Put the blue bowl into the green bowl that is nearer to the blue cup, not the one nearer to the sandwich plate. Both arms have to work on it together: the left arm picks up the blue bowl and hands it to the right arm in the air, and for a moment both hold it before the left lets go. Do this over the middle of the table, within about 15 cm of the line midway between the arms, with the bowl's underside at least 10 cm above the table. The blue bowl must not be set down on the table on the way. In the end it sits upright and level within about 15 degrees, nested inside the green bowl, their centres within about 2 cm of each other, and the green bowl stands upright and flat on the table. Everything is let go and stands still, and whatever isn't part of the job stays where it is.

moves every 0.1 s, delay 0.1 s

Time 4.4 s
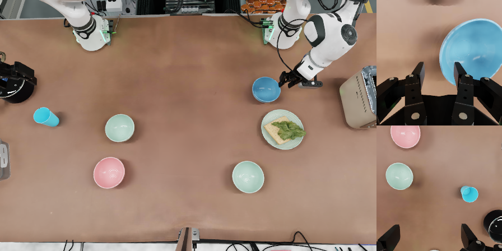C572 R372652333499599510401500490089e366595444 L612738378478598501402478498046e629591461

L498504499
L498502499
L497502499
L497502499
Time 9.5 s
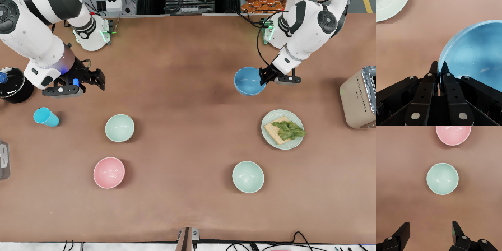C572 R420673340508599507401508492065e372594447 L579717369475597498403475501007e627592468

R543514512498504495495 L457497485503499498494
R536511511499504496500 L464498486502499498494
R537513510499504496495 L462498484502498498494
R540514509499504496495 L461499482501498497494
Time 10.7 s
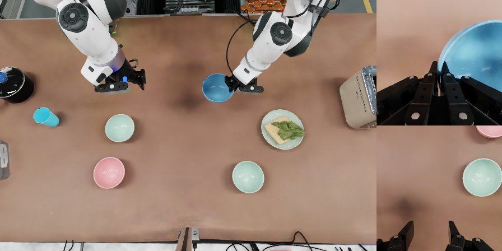C572 R452686347514599502401515495054e377596444 L544717361476597501403476500007e617594447

R544519507500504496491 L456497479
R536516506500503497500 L463496481
R537519505500503497495 L461497480
R535519502500503497495 L462497480
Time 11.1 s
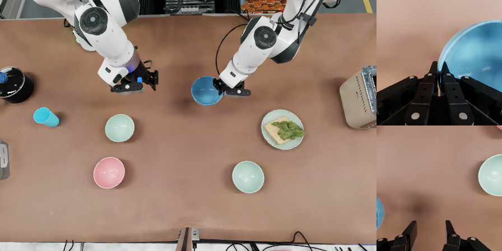C572 R463691349517598502402517496045e380597440 L533717358476597501403476500007e613596440

R534519501499504497495 L463496481
R532518501499503497500 L465495482
R524513499499503498500 L475495485
R519511498 L480495487
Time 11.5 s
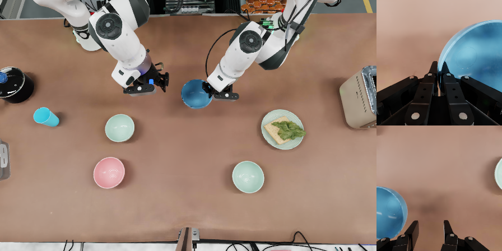C572 R473697351521598501402521497040e382599437 L522718355475597500403475500007e609599433

R515509497 L485494488
R513508496 L487493489
R513507496 L489493490500499497494
R512506496 L491493491500499497494
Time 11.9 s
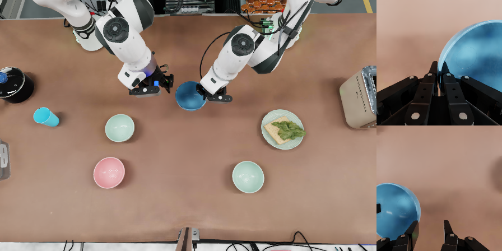C572 R476700351521598501402521498040e384600435 L516718353475597500403475500007e607601430

R512505496 L492493491500499497494
R512505496 L492493491500498497494
R512505495 L492493491500498497494
R511504495 L495493492500498497494
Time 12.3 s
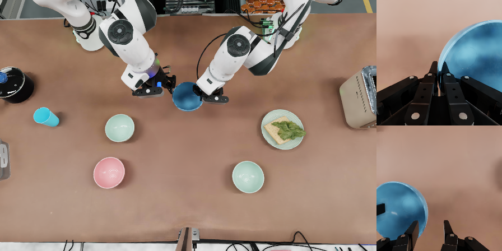C572 R478703351521598501402521498040e385600433 L513718352475597500403475500007e606602428

R509502495 L498493492501498497494
R507500495 L501493493501498497494
R506498495 L502493493500498497494
R505498495 L503493493500498497494
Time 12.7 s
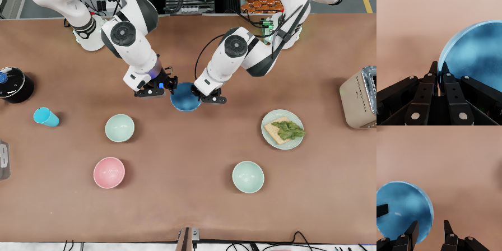C572 R479704351521598501402521498040e385601432 L512718352475597500403475500007e605603427

R505498497 L503492493500498497494
R503500498 L503493494
R502501499 L502495495
L502498497
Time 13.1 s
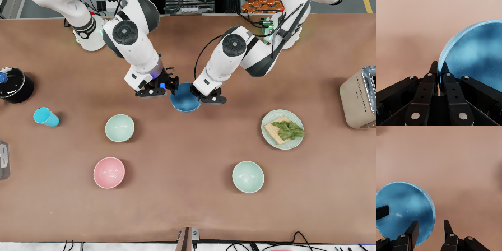C572 R480703350521598500402521499040e386601432 L512716351477597500403477499007e605603427

L502501498
hold
hold
hold
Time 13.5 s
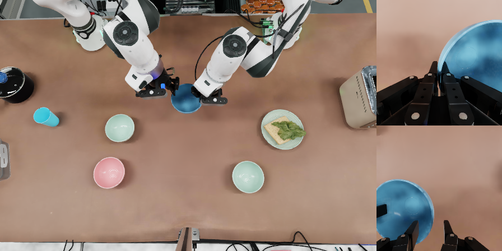C572 R481704350521598500402521499040e386602431 L513716350477597500403477498007e605603427

L499499501
hold
hold
hold
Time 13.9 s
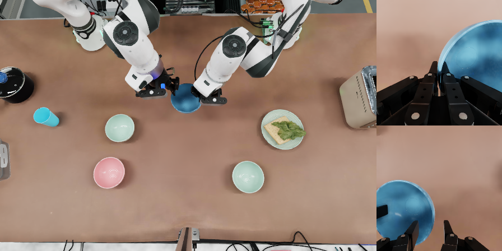C572 R481704350521598500402521499040e386602431 L512717350477597500403477498007e605603427

hold
R501508499
R503516497
R505526496
R506533496
R505530497
R504525498
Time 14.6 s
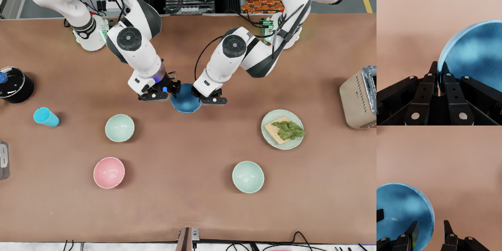C572 R482709349521598500402521499040e387603428 L512717350477597500403477498007e605603427

R502518499
R501513499
R500507500500500499460
R499504500500500499460
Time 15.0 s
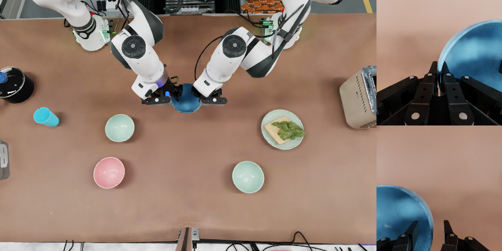C572 R483715349521598500402521499040e389605425 L512717350477597500403477498007e605603427

R498503500500500500461
R498502501500500500477
R499502501500500499493
R499501502500500500494
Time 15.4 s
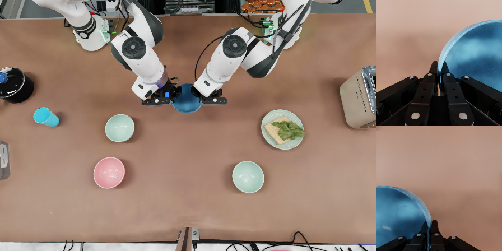C572 R483716348521598500402521499006e389605425 L513717350477597500403477498007e605603427

R500501502500500500494
R500501502
R500501502
R500501502
R499501502
R499501502
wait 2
